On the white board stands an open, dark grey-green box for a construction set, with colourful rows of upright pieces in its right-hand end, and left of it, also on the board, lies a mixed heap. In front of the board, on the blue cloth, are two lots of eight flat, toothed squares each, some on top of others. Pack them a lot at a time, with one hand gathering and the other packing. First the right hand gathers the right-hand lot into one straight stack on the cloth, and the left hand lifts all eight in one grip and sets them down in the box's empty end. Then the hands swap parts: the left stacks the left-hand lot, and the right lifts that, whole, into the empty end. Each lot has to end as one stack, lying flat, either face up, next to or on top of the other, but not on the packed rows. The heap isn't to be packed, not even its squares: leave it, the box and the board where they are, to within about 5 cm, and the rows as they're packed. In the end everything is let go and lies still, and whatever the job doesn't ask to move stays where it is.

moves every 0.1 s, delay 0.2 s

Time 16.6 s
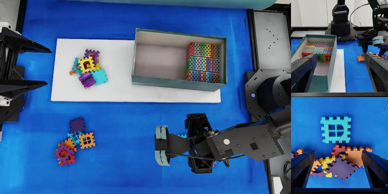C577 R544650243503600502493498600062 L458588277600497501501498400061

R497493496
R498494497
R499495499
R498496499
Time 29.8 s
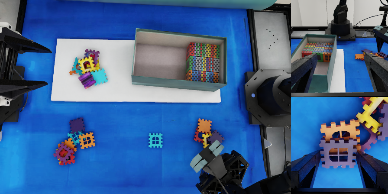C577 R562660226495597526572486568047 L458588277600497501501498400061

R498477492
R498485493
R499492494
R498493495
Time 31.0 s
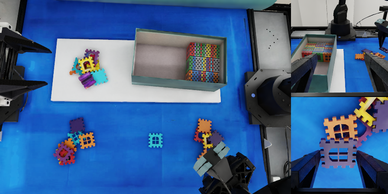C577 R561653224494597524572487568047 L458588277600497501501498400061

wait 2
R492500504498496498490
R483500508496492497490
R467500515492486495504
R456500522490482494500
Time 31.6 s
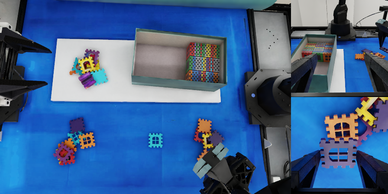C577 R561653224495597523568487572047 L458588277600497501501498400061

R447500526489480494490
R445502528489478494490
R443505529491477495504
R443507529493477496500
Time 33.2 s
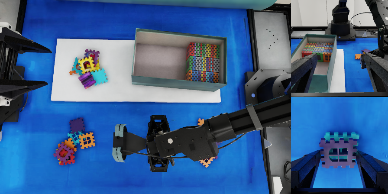C577 R518659241500600500498500600047 L458588277600497501501498400061

R499504504500501499490
R499502502
R499500501500500500504
hold
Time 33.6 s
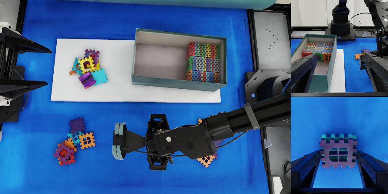C577 R518660242501600500499500600047 L458588277600497501501498400061

R500500499500500500490
R499500500500500500514
R500500500500500500513
R500487500500500500509
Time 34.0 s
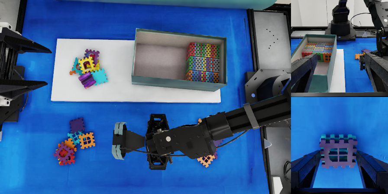C577 R518660242501600500499500600048 L458588277600497501501498400061

R500475500
R510461500500504502500
R519451499500509504500
R540463498501516506500
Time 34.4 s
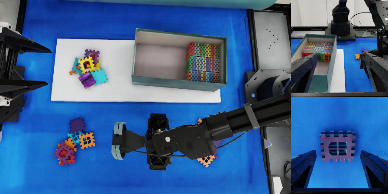C577 R519655243502600501501499600058 L458588277600497501501498400061

R559481496503521506500
R569492494503523506500
R571495495502522506500
R571497498502522507500
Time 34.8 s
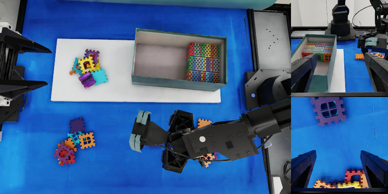C577 R532646243497600503525498597058 L458588277600497501501498400061

R570499500502523507500
R568502499502521506500
R565504501502520506500
R543515503502512504500
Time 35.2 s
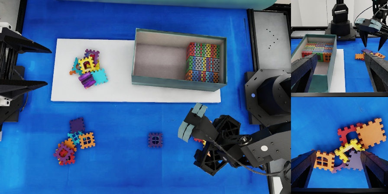C577 R555645243490599506556500583058 L458588277600497501501498400061

R524525505502504501500
R510522506
R507514506503499499500
R505509505503499499500
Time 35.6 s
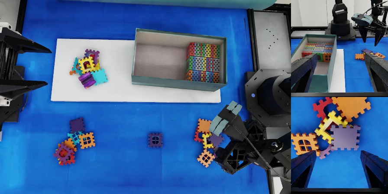C577 R567648243485599508568504573058 L458588277600497501501498400061

R506508505503499498500
R506507505503499498500
R507507504503499498500
R505505503
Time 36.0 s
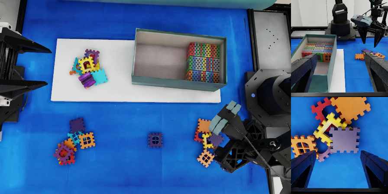C577 R567649243485598508568504573058 L458588277600497501501498400061

R504503501
R502502501
hold
hold
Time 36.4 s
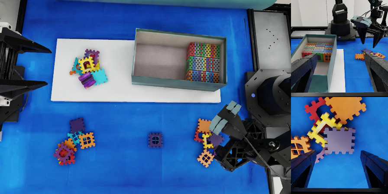C577 R568651244486598510567502574058 L458588277600497501501498400061

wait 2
R498513501
R497527502
R497525502
R496517502
R497507502
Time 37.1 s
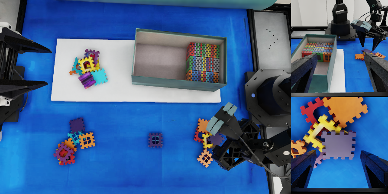C577 R568656244486598510567502574058 L458588277600497501501498400061

R498503503
R498501503
R499501503
R499500503
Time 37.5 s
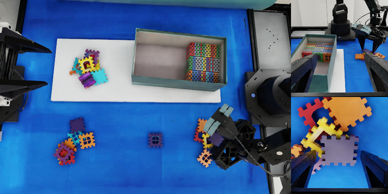C577 R568659244486598510566502575058 L458588277600497501501498400061

R498500502
R498500502
hold
hold
hold
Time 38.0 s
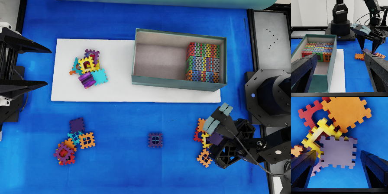C577 R568659245486598510567502574058 L458588277600497501501498400061

hold
hold
R500501500
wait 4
R500501501500500499481
R500501500500500499481
R500500500500500499489
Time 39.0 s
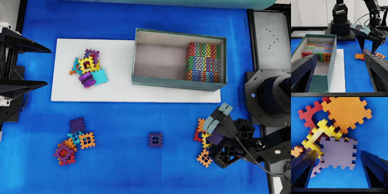C577 R568659245486598510567502574055 L458588277600497501501498400061

R499500500500500500494
R500500499500500500494
R500499499500500500494
R500498499500500500504
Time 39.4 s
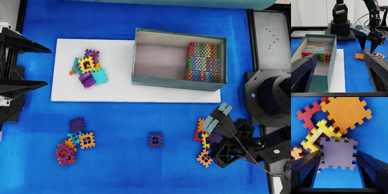C577 R568660245486599510568501574046 L458588277600497501501498400061

R500496499
R500491499
R500487498
R499479496
R498473495
R498479495
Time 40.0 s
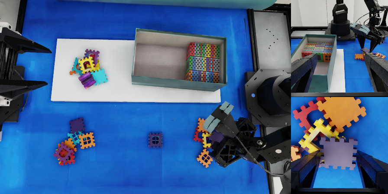C577 R569658246488599512568499573046 L458588277600497501501498400061

R498487496
R498493495
R497494494
R497494495
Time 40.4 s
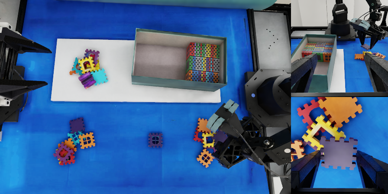C577 R569653246488599512568499573046 L458588277600497501501498400061

R497494495
R498496496
R499498497
R499499498
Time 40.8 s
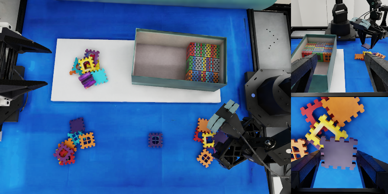C577 R568652245487599511568501573046 L458588277600497501501498400061

hold
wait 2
R491500500498496499500
R481499500497492498500
R464499502495487496500
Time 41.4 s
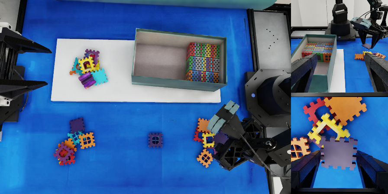C577 R568651244487599509565502576046 L458588277600497501501498400061

R452501503493483495500
R443502503492481496500
R439502503492480496500
R437502503494478498500
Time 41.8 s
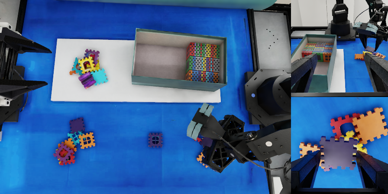C577 R556651243490599500548505588046 L458588277600497501501498400061

R437503503496478499500
R437503502498479500500
R439504503499479500500
R454511503499485501500
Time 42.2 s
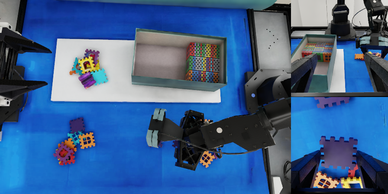C577 R534651242493599491518510598046 L458588277600497501501498400061

R468517503499491501500
R484517504499497500500
R492514503
R495507503
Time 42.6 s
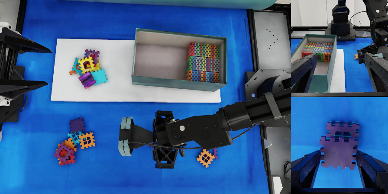C577 R520655242495599490498510599046 L458588277600497501501498400061

R496503504
R497500504
R497500503
R497499504
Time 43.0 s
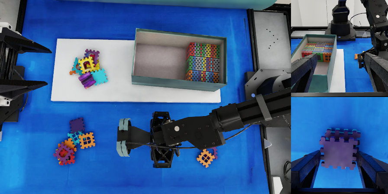C577 R519658241495599489498511599046 L458588277600497501501498400061

R497500504
R498500503
R499499502
hold
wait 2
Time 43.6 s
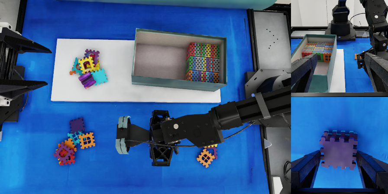C577 R518658242495599489499511599046 L458588277600497501501498400061

hold
R500502500
R500505500
R500504500500500500514
R501503500500500500513
R502490500500500500509
R502478500
R515467495502506499500
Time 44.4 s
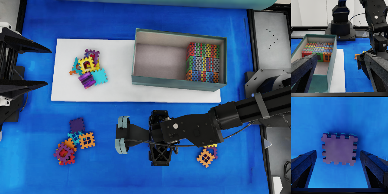C577 R518658242494599489499511599058 L458588277600497501501498400061

R524458489504512499500
R545470479506519498500
R561486472508522497500
R569496470509524497500
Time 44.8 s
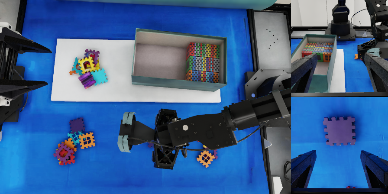C577 R522649242495600492512508599058 L458588277600497501501498400061

R570498472510525498500
R567500476510524499500
R565502477510523499500
R546513487508514499500
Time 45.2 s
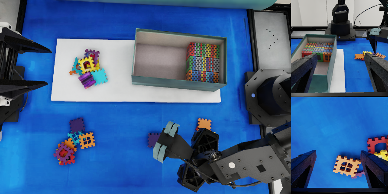C577 R547647231498600506549496587058 L458588277600497501501498400061

R528523497506506499500
R512519504503502500500
R508514505503501499500
R506508504503500498500
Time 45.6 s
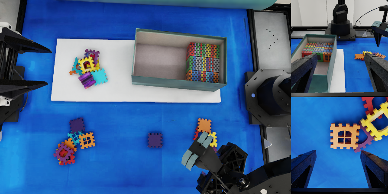C577 R558650227498599511560492579058 L458588277600497501501498400061

R507507504503500498500
R506506504503500498500
R506505503
R505505503
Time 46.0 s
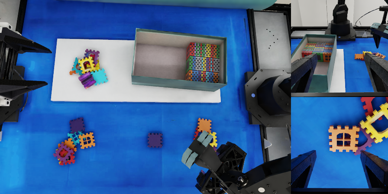C577 R558651227498599511561492579058 L458588277600497501501498400061

R504503502
R502502501
hold
hold
